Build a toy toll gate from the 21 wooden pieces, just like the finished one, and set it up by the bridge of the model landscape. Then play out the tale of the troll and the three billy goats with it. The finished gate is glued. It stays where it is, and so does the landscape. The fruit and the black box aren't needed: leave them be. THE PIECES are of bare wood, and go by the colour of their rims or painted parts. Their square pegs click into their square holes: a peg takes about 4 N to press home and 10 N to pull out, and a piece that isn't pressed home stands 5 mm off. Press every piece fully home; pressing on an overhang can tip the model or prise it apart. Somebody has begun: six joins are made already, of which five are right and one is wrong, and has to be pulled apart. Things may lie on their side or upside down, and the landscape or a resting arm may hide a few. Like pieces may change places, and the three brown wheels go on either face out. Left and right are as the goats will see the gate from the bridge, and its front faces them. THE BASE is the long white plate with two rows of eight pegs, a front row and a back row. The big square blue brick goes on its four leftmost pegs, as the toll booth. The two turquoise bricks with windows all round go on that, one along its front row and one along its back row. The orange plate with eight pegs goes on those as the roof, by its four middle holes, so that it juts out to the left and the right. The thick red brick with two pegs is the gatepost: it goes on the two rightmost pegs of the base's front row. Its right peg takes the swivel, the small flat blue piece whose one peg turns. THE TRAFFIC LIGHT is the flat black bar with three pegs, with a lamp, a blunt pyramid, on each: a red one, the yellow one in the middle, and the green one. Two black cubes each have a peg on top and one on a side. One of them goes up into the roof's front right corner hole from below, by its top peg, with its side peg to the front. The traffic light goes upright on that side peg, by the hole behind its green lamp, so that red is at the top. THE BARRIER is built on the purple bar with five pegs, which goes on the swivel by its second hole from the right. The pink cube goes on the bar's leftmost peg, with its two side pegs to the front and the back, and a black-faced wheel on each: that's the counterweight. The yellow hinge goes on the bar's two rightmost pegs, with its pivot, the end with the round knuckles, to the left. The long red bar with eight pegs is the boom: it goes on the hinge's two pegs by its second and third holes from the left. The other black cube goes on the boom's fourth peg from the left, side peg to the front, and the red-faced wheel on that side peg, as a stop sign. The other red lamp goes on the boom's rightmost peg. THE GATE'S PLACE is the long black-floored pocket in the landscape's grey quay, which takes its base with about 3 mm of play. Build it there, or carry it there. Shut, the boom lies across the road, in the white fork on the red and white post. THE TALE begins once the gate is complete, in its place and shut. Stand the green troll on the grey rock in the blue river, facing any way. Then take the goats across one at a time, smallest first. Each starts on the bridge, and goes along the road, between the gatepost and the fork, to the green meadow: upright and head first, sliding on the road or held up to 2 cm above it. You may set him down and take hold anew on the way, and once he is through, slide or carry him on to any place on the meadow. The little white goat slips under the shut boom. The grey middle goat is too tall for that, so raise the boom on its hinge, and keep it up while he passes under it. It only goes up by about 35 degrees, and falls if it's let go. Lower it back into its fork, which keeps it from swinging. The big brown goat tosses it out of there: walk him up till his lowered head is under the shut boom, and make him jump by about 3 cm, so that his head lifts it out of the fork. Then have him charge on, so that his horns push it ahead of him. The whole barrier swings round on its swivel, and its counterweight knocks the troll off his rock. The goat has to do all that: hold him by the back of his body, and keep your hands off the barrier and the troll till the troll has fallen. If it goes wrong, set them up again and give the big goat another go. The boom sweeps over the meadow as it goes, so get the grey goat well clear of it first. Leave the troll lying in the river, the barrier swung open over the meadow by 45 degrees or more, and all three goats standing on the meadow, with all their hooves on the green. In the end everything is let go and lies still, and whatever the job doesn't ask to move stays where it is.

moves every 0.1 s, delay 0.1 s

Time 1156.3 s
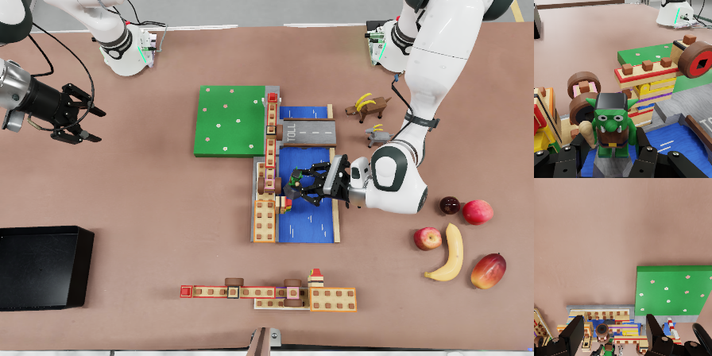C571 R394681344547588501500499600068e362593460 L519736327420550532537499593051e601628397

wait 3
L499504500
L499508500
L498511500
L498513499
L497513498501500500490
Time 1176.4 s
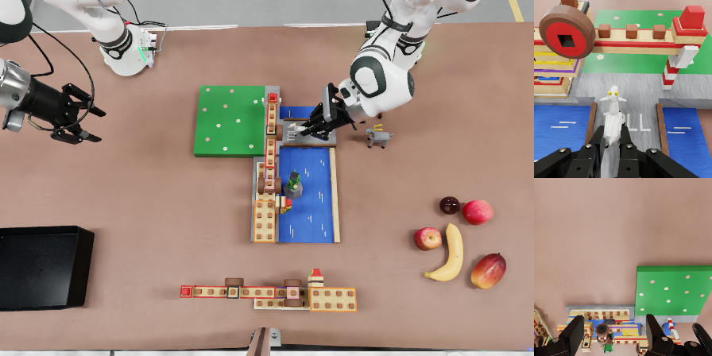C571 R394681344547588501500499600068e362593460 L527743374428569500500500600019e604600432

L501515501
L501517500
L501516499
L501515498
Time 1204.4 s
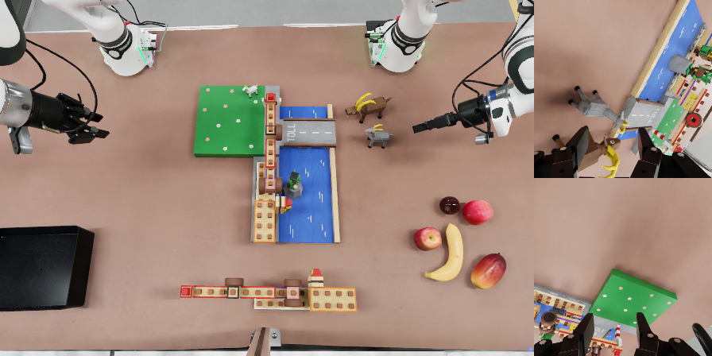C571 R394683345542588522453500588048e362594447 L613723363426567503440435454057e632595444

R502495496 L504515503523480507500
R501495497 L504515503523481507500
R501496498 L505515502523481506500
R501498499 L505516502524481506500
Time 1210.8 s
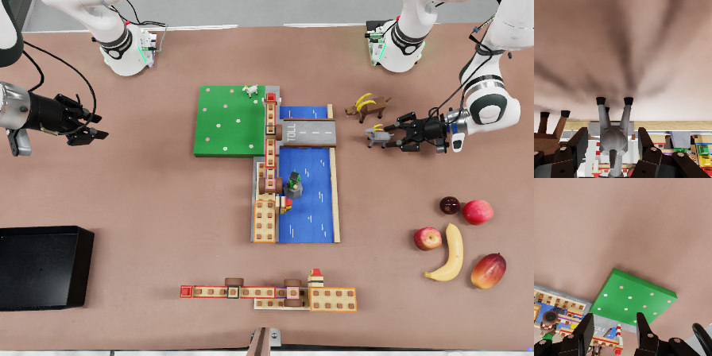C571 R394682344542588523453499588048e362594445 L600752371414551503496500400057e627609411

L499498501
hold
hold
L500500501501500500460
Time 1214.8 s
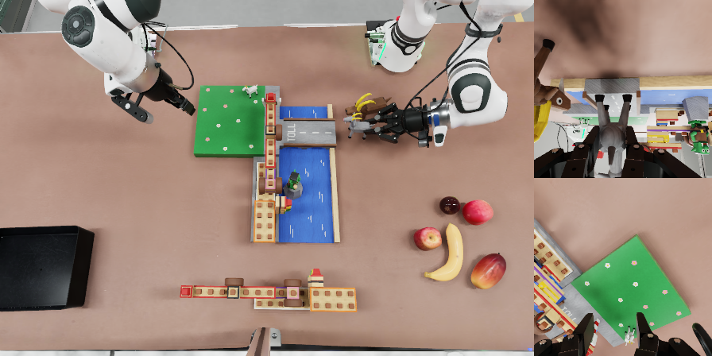C571 R444694366524596512420513558048e368593456 L577734372414551510489501401030e624599429

R534510509497492504500 L462486502
R537512510497491504500 L460487502499502500490
R539512509497491504500 L459486502499502500490
R545512509497489504500 L453485501498503500490
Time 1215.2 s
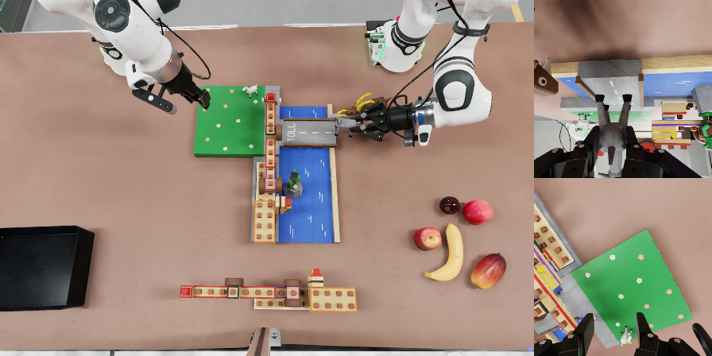C571 R453696371520598509413513548048e370594456 L565731373415551513486502401030e622598432

R539510506499492503500 L461487500
R542510506499492503500 L459487498498502500490
R543510506499491504500 L457488498498502501490
R548511508498490505500 L452488497499502501490
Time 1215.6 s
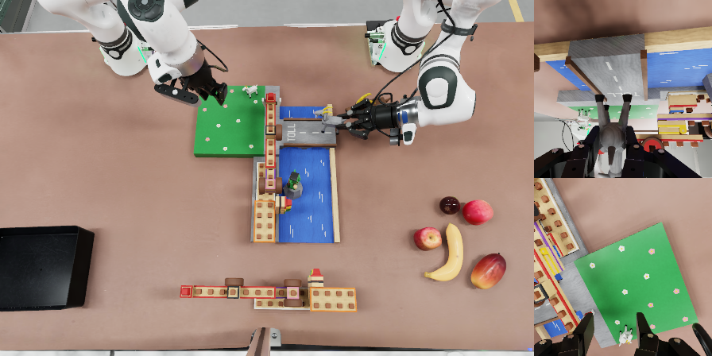C571 R463699375515599507408512538048e373594453 L554729374416551516482501402030e619597433

R542510506499492503500 L460490498
R545511507499492503500 L461497497499502500490
R545512507499491504500 L462504497
R550514509499490504500 L460510496499502500490
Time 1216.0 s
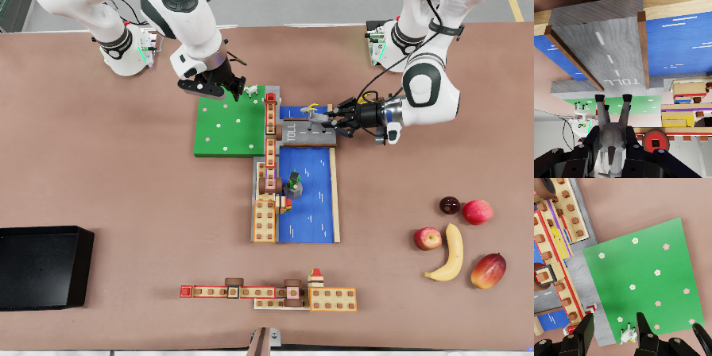C571 R473701379511599504404509528048e377595448 L542727374416551518480501402030e616597434

R542511507500493503500 L468511496
R543514507500493503500 L477520495
R544515507500493504500 L486526494
R548517509499492505500 L491532494499501501490
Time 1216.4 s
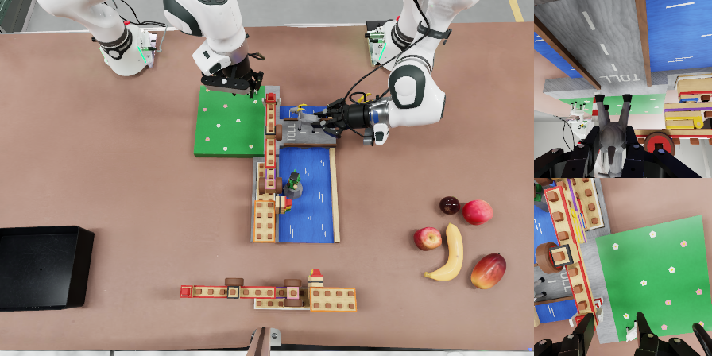C571 R483704383507600502402507518048e382597442 L535729375416551519478502402030e613599431

R540514507501495504500 L493527494
R538518508501495504500 L492519494497502502490
R533520505501495505500e531519478 L492510494497501502490
R530520505501495505500e532520480 L492503494496501502490
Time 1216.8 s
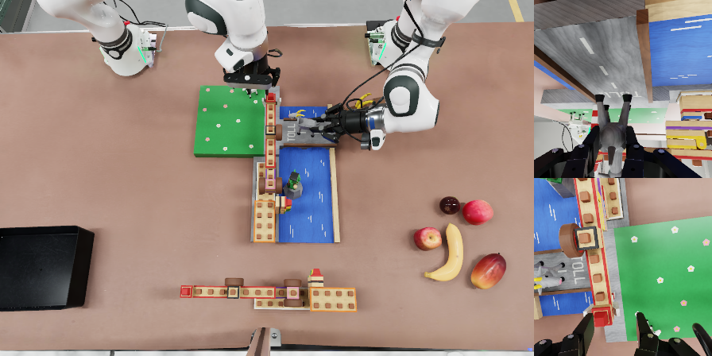C571 R494707387505600500401505510048e387601437 L535736375417552520478503402030e610602426

R527519504501496505500 L492500495496501503490
R519520501501498505500 L492500496496501502490
R512520497501499505500 L494501498497501502490
R506520494501500504500 L495502499
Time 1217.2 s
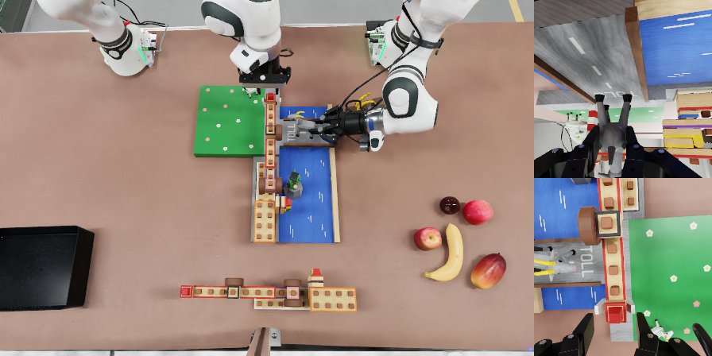C571 R501712390504600500400504504048e393604434 L534736374416551519478501402030e609602425

R504518494501501504500 L498502500
R504517494500501504500
R506516495500501503500
R507516496 L502499499
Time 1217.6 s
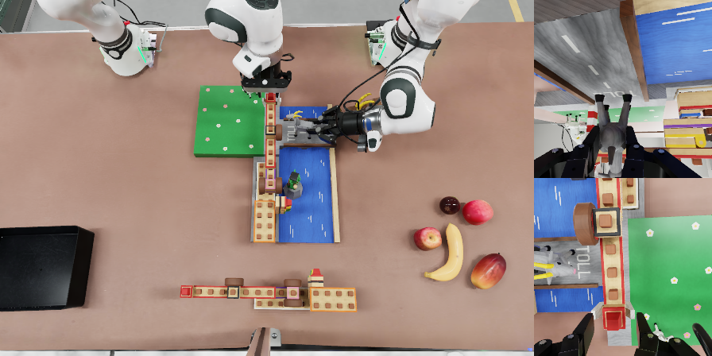C571 R500715390502600500400502503048e394605432 L533737374416551519477499403030e608603424

R507515496 L501499499
R508513495
R507511494
R507509494
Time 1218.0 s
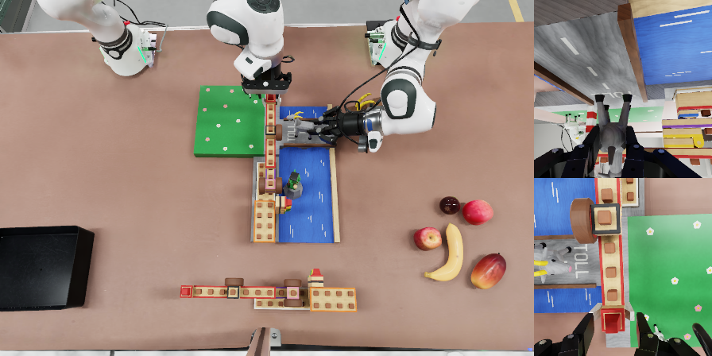C571 R500717390501600500400501502048e395606431 L533737373416551519478499403030e608603424

R507508494
R507507494
R507507494
R507507495
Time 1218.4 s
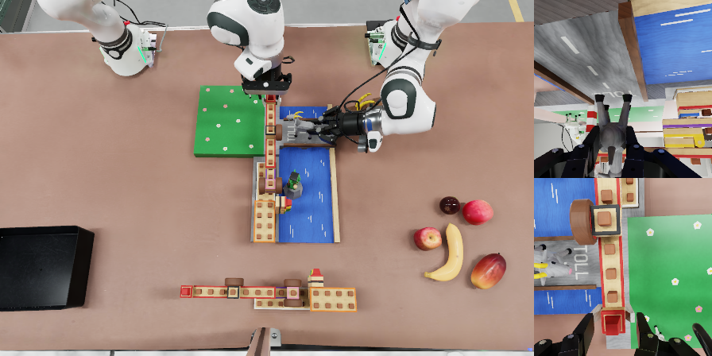C571 R501718390501600500400501503048e396606431 L533737373416551519477499403030e608603424

R505506497
R502503499
hold
R498498500
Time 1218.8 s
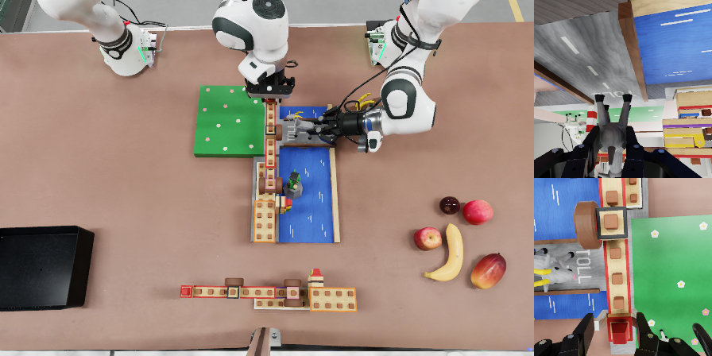C571 R503720389500600500400500504048e398608429 L533737373416551519477499403030e608603424

R496497501
R496497501
R496498501
R497498501
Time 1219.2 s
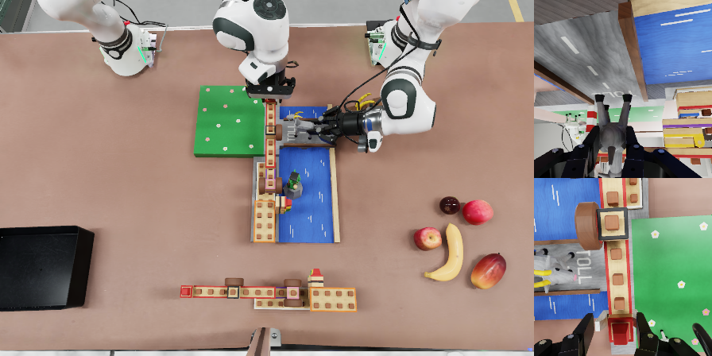C571 R503720388500600500400500504048e398608429 L533737373416551519477499403030e608603424

R497498501
R498498501
R498497501
R497508501499498500500 L501503500
R497518500499497500500 L501506500
R497522501499496500500 L501507500
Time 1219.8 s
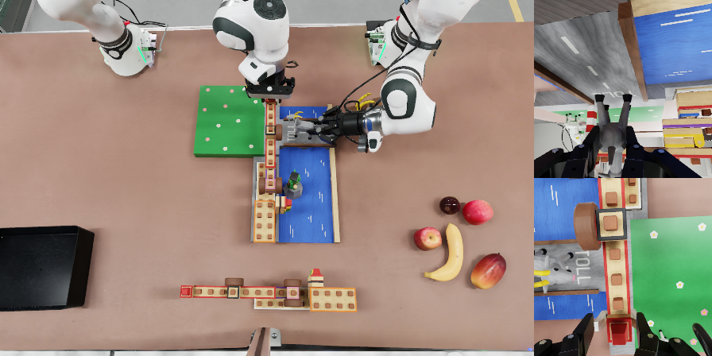C571 R502720388499600500400499504048e398608429 L533737373416551519478499403030e608603424

R499526501500497500500 L500509500
R503527500 L500510500
R505526499 L500509499
R506524499500499497500 L499509498
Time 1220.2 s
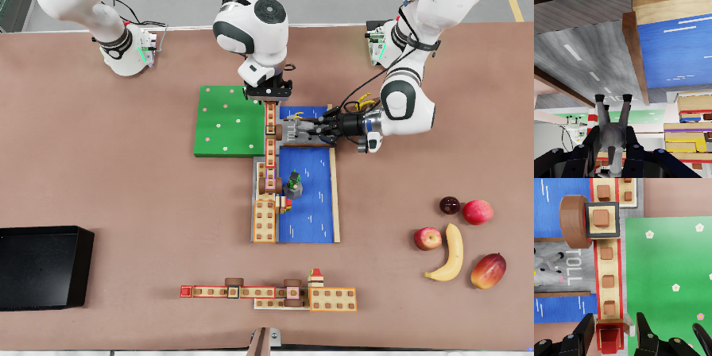C571 R500725389497600499400497502048e399609429 L533739374416551519478500403030e608603423

R506520499500499497500 L499506498
R506518499 L499506498
R505517499 L499506498
R506515499 L499506498
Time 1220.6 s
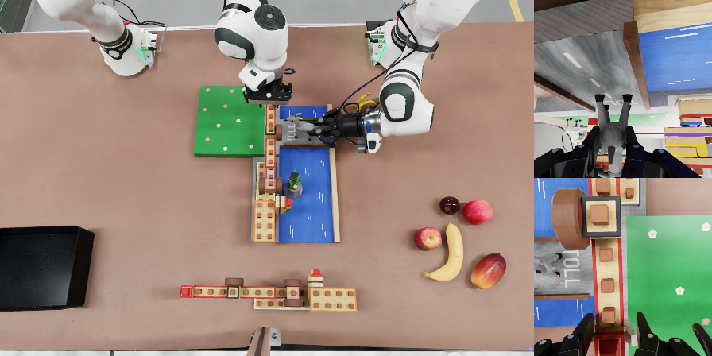C571 R500728389497600500400497501048e400610427 L533740374416551519478500403030e607604422

R505513499 L499506498
R505511500 L499505498
R505510500 L499505498
R505510500 L499505498
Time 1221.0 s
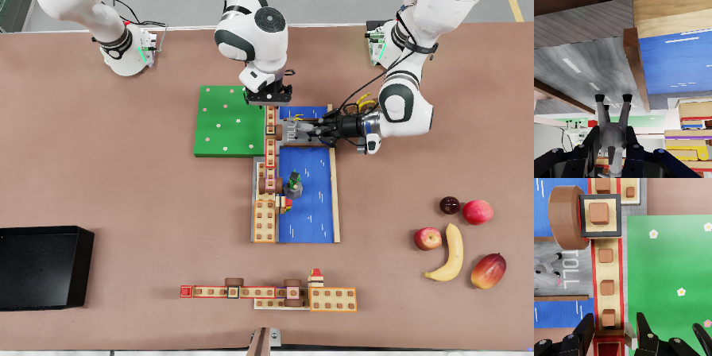C571 R500730389497600500400497501048e400611427 L533742374416551519478500403030e607605421

R505510499 L499505498
R504509499 L499504498
R503506499 L499503498
R502503500 L499503498
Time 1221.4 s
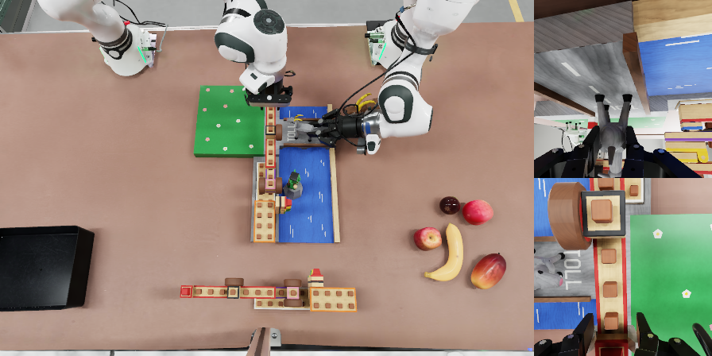C571 R501732389499600499400499501048e401611427 L533742374416551519477500403030e606605421

L499502498
L499502499
R500498500 L500502499
R500498499 L500502499
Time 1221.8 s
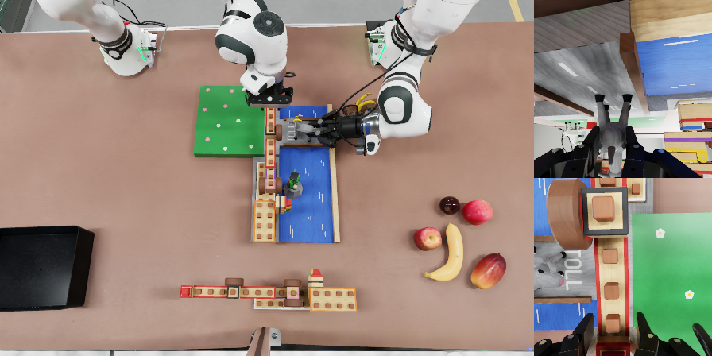C571 R502733389500600500400500501048e401612426 L533743374416550519477499403030e606605420

R500498499 L501502500
R500498499 L501502500
R500498499 L501502500
R500498499 L501502500
R500498499 L501502500
R500498499 L501502500
L501502500
R499499500500500500460 L501502500
R499499500500500500460 L501502500
R498499501500500500460
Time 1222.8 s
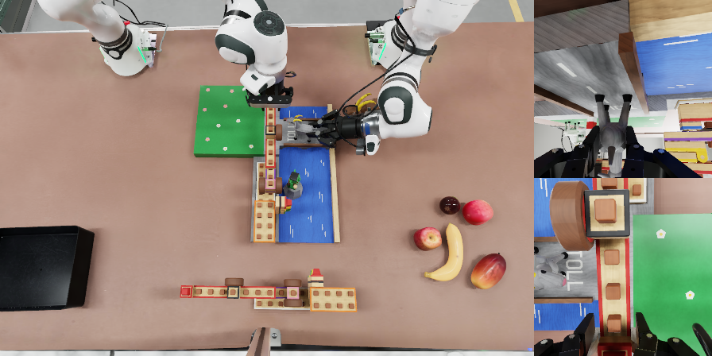C571 R502732388500600499400500501039e401612426 L533743374416550519477499403030e606606420

R498499501500500500468
R498499501500500500468 L501502500
R498499501500500501468
R498499501
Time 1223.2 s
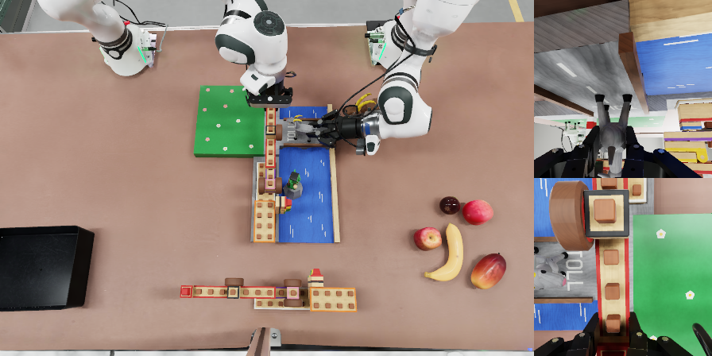C571 R502732388500600499400500501031e401612426 L533743374416550519478499403030e606606420

R498499501
R498499501
R498499501
R498499501
R498499501
R498499501
R499499501
R499500501
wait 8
R500494500505500500490
R500487499509500500490
R500480498514500500490
R500476497518500499490
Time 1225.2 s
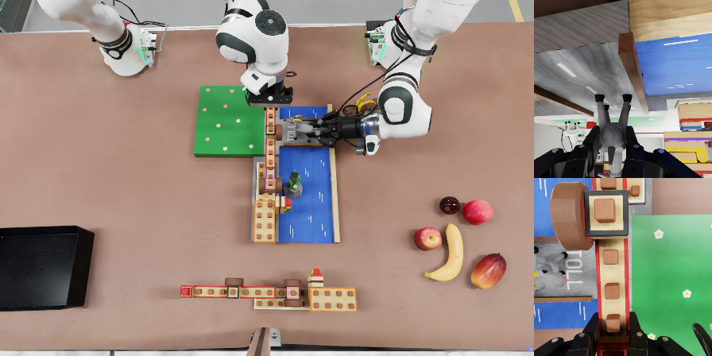C571 R502730388498600501400498501032e401612426 L533743374416550519477499403030e606606420

R502475496521501498490
R504476495522501497490
R507478494522502497490
R509480493522502497490
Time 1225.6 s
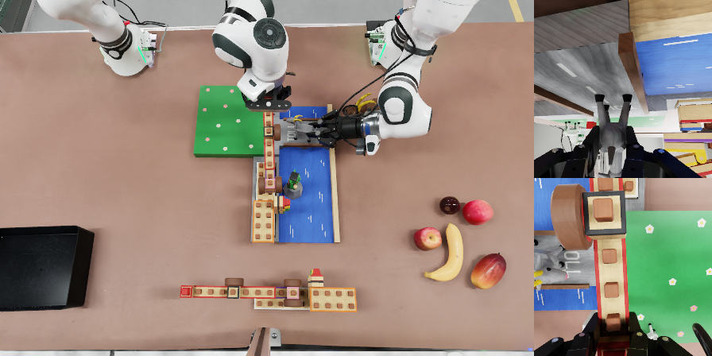C571 R499721386496598517400496499032e400612423 L533743374416550519477499403030e606606420

R511481491523502496490 L501496500
R511481490523502496490 L502491500
R511482490523503496490 L502491501
R511484490522503497490 L502491501
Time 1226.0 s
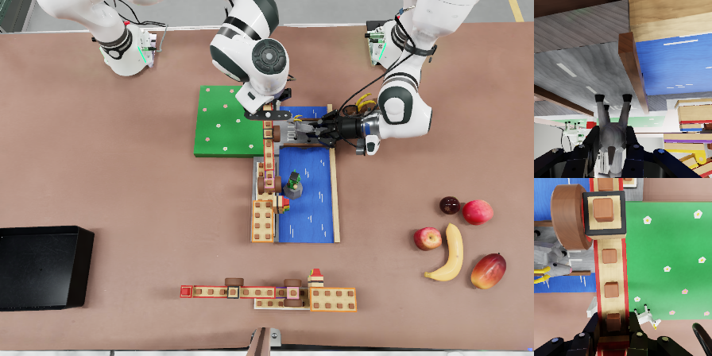C571 R499714384496594534400497499032e400617417 L533743374416550519477499403030e606606420

R511487491520503497490 L492491501500498499490
R511490492518503497490 L483491502500496499490
R510495495514503497490 L471491503500494499490
R509499498510502496490 L461491505500493499490
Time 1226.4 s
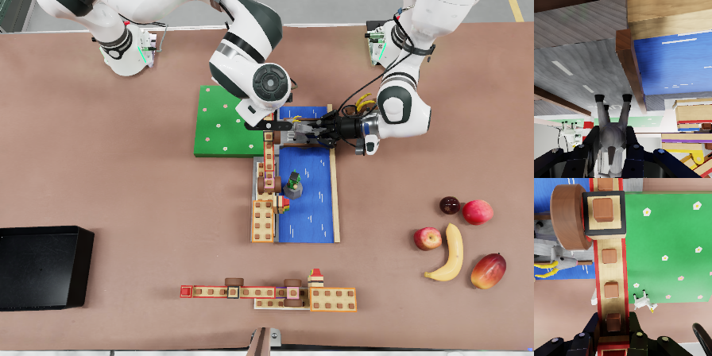C571 R500708380496588547400496499032e403624411 L530743372415550516481499402031e605606421

R508502500508502496490 L456491508500493499490
R507502501507502496490 L453490510500494499490
R506501501506502496490 L453490510501494500490
R506501501506502496490 L453490509501494500490
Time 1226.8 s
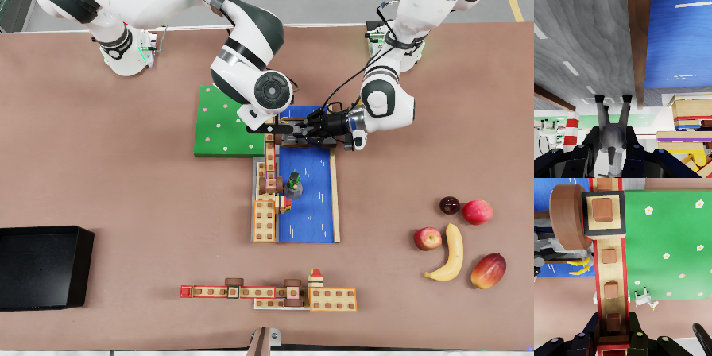C571 R500709380496587549400496499032e404626409 L520743373415551509489499401031e602606422

R506501501506502497490 L453490507501494501490
R506501501504501497490 L454490504501494501490
R506502501503501498490 L464490502500496502490
R505501501 L468491501500498502490
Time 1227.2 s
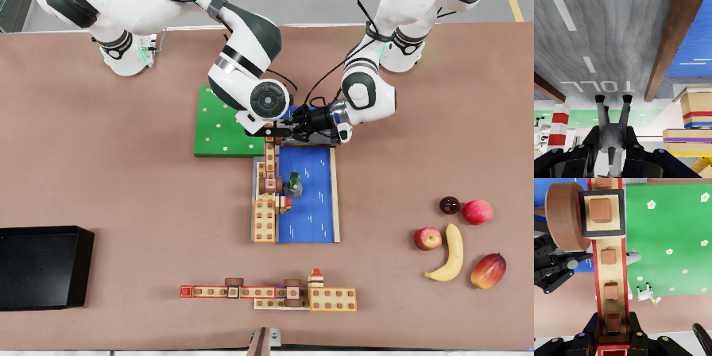C571 R501709380499584554400498501032e403627407 L507743376415553503496500400031e598606424

R504501500 L471491500
R503500499 L472491499
R503500499 L476491500
R503500499 L478492500
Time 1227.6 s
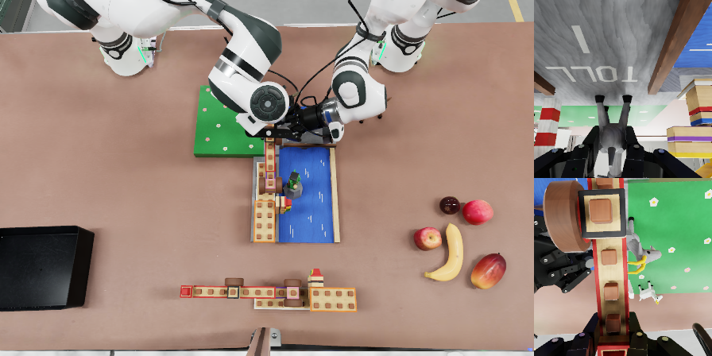C571 R501709381499584555400499501032e403628407 L503743375415552502497499400031e596607424

R503500499 L480492501
R503500499 L480492501
R503500499 L481492502
R503500499 L484493502
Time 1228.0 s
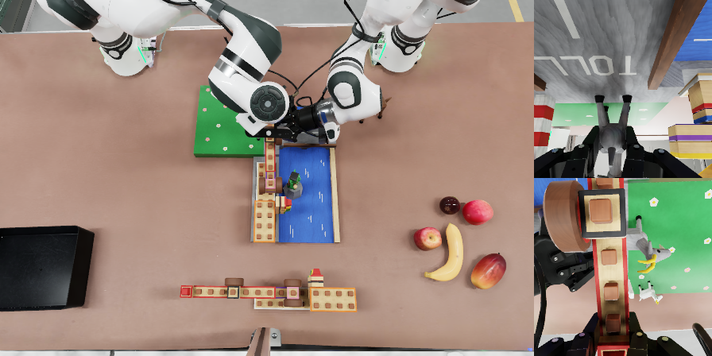C571 R501709381499584555400499501032e403628407 L499743375415552502497499400031e594608423

R503500499 L487494502
R503500499 L489495502
R502500499 L490497502
L490499502
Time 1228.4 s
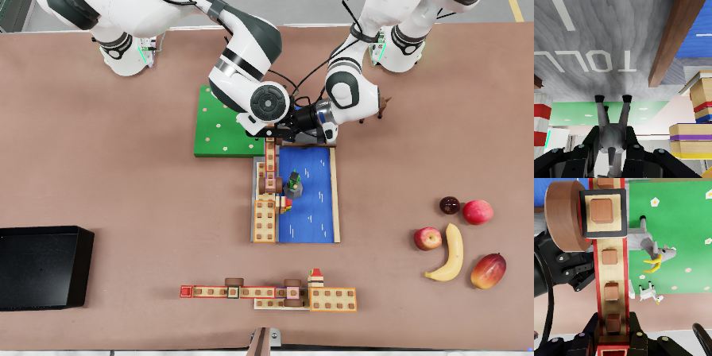C571 R502709381500584554400499501032e403628407 L498743375415552502497499400031e594608423

L490500502
L490500502
L490500502
L490500502
L490500502
L490500502
L490500502
L490500502
L490500502
L490500502
L490500502
L490500503
L490500502
L490500503
L494500502
L498500501500500500490
L498500501500500500516
L498500501500500500516
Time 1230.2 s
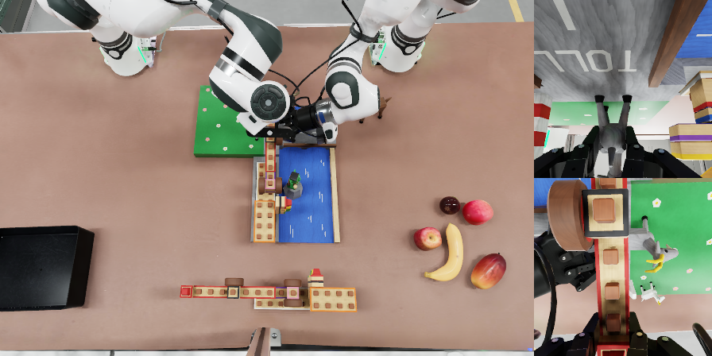C571 R502709380500584554400499501032e404628407 L498743375414552502498499400031e594609423

L498500501500500500516
L497498502500500501510
L494491500
L493487499
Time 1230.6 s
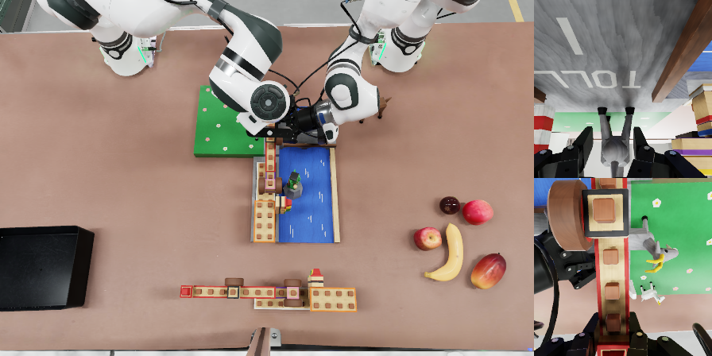C571 R502709380500584554400499501032e404628407 L499746376415553502498500400047e593609422

L494487498
L497489499
L500491501
L502493502
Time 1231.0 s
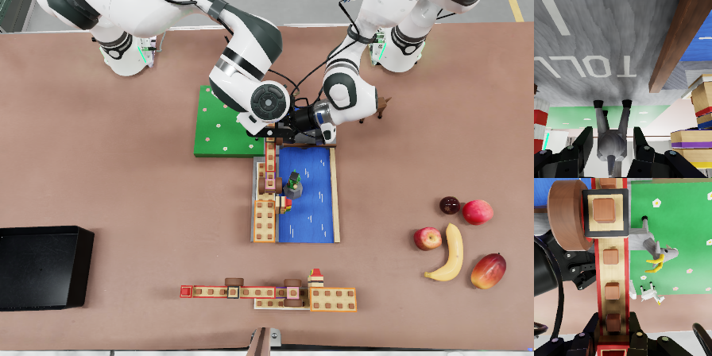C571 R502709380500584554400499501032e404628407 L497744375415552501497498400047e592609422

L503495502
L513491503
L524486503
L535480503502502500500
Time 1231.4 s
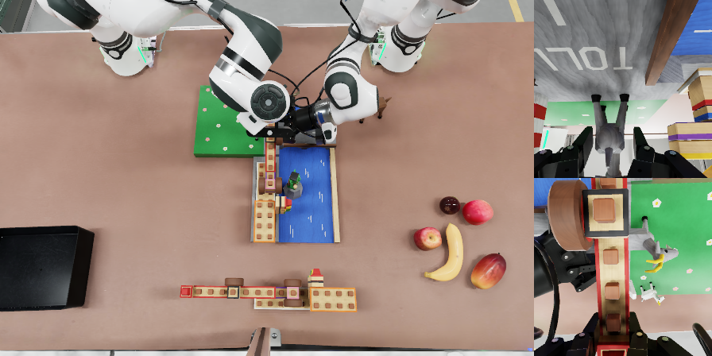C571 R502709380500584554400499501032e404628407 L498743374414551501498498400047e594608423

L543475504502504500500
L539477505502505499500
R500505503495500500490 L541477505502508499500
R500510507491500500490 L542477507502511499500
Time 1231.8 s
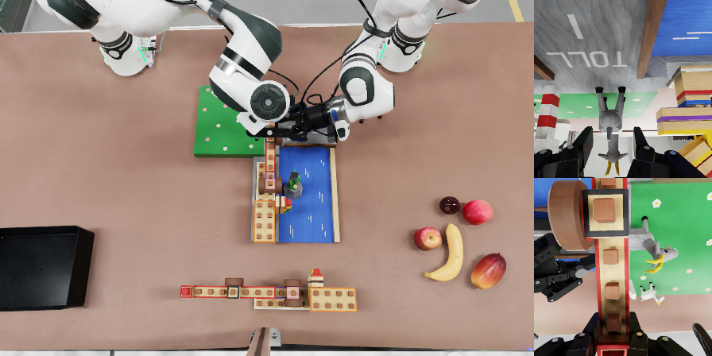C571 R502709380500584554400500501032e403627407 L508736373414551502497498400047e600604427

R499510507491500500490 L533484507502510499500
R497516509488499501490 L534485505501510498500
R497519511485499501490 L533486506501511498500
R497524512483499502490 L525490506501509498500
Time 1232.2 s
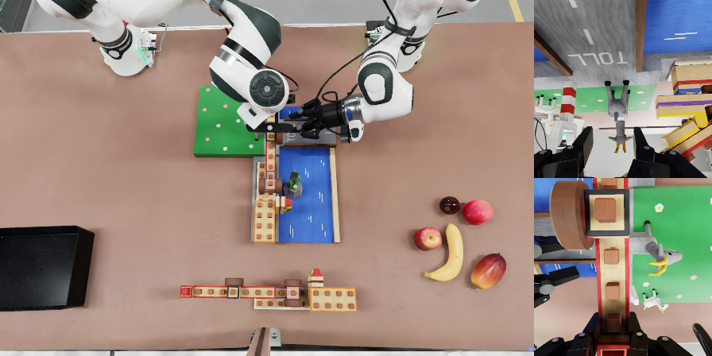C571 R503712382501589546400501501031e402623411 L517730374414550509488498401047e606601430

R498526513481500502490 L518494504501506498500
R498528512480500502490 L511499504501504497500
R497528510480500501490 L507502506502503497500
R497528509481500501490 L506503505502503497500
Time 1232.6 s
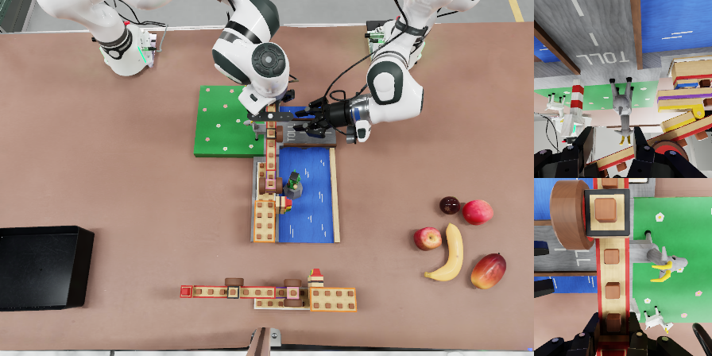C571 R503719386500595530400500500031e400616418 L521728374414550512485498401047e608599432

R497526507483500501490 L506503505501503497500
R498520505486501501490 L505502503501502498500
R498517504488501501490 L504500501
R499515503490501502490 L502500500
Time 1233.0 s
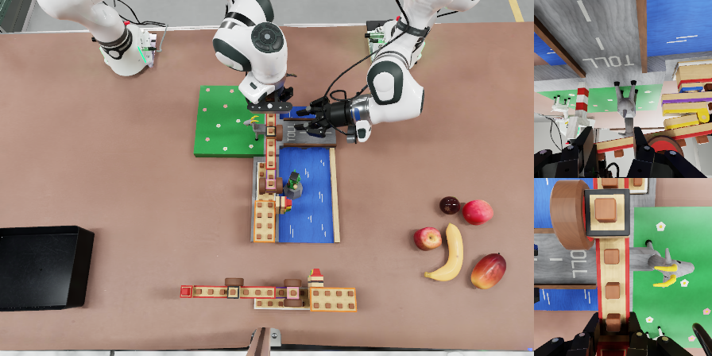C571 R502726388501599514400501500031e400612423 L522728375415551514483499402047e609599432

R499513502491501502490
R499512502492502502490
R499509501494502502490
R499509501494502501490
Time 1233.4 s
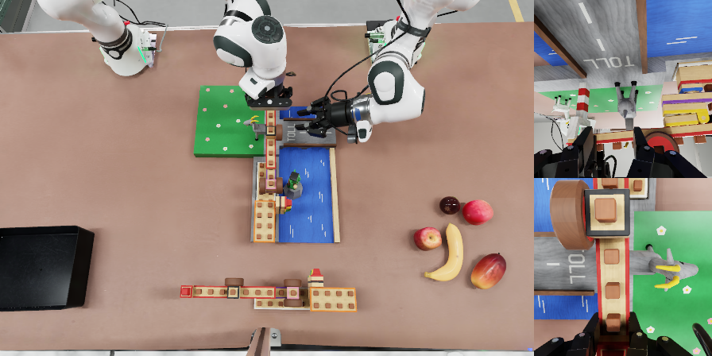C571 R502729388501600507400501499031e400612425 L522728375415551515482500402047e609599432

R499510501493502502490
R499510501493502502490
R499508501494502502490
R499505501496502501490
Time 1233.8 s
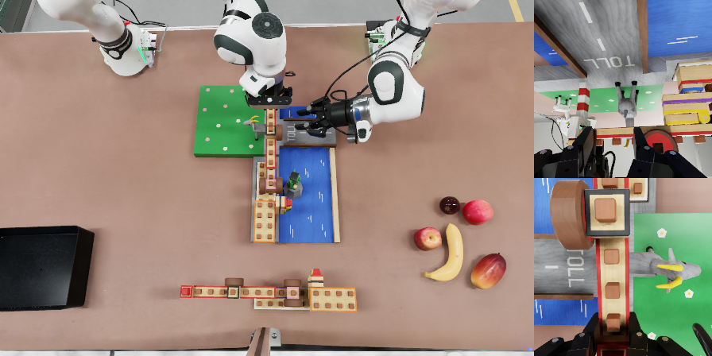C571 R502731389501600502400501499031e401611426 L522728375415551515482500402047e609599432

R499503500497502501490
R499503500498502502490
R499502500498502502490
R499502500498502502490
